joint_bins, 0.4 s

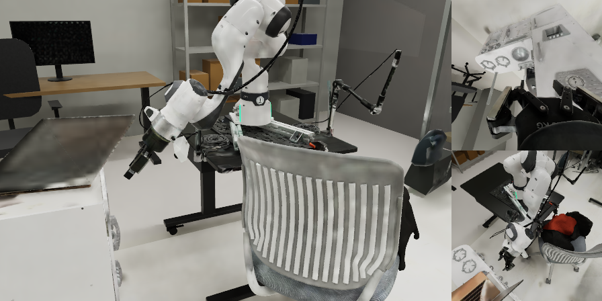R joints -11 54 -44 -111 -23 170 95, 581 366 175, 61 -20 -77, 30 95 0, 75. Camera 662 1463 639, -32 -88 -35, -94 34 0

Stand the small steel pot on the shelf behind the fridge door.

done
